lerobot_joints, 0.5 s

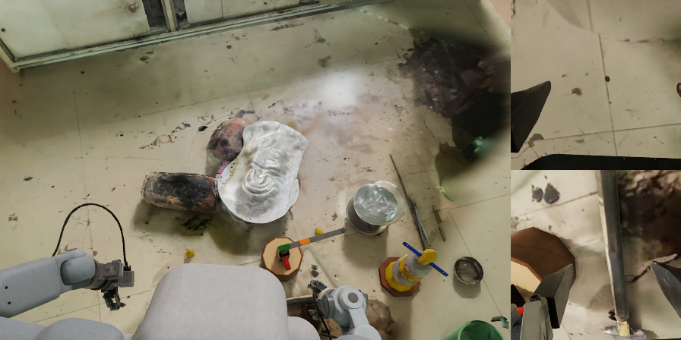R joints -94 63 24 114 121 6 63, 233 -218 109, 20 20 -96, -97 -9 -22, 69. L joints -1 -7 89 -106 -18 19 26, 227 363 135, 4 -17 -98, -99 -17 -1, 101. Camera -7 -37 1476, 45 1 -89, 5 -100 2
{"right_j1.pos": -94.2, "right_j2.pos": 63.2, "right_j3.pos": 24.0, "right_j4.pos": 114.5, "right_j5.pos": 121.0, "right_j6.pos": 6.1, "right_j7.pos": 62.8, "right_grip.pos": 68, "left_j1.pos": -1.0, "left_j2.pos": -7.4, "left_j3.pos": 89.3, "left_j4.pos": -106.4, "left_j5.pos": -18.2, "left_j6.pos": 19.4, "left_j7.pos": 26.1, "left_grip.pos": 100}

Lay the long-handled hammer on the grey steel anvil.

{"right_j1.pos": -78.1, "right_j2.pos": 66.9, "right_j3.pos": 12.8, "right_j4.pos": 104.4, "right_j5.pos": 123.0, "right_j6.pos": 8.7, "right_j7.pos": 78.3, "right_grip.pos": 69, "left_j1.pos": -1.0, "left_j2.pos": -7.4, "left_j3.pos": 89.3, "left_j4.pos": -106.4, "left_j5.pos": -18.2, "left_j6.pos": 19.4, "left_j7.pos": 26.1, "left_grip.pos": 100}
